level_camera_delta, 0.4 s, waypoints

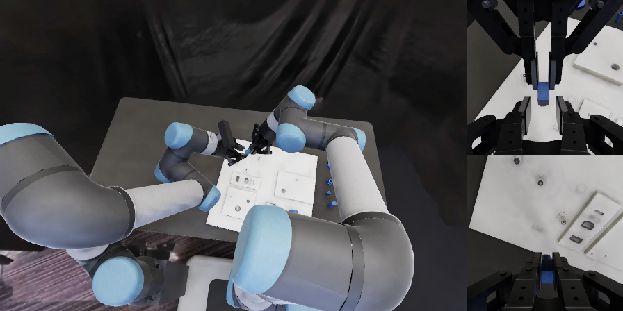R 88 811 425, -41 91 -10, 25 0 -97, 11. L 42 813 413, 69 71 17, 25 0 -97, 26. Camera 951, 2 90 44, 100 -2 0

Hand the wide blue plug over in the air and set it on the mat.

R500500500500500500489 L502502501500500500474
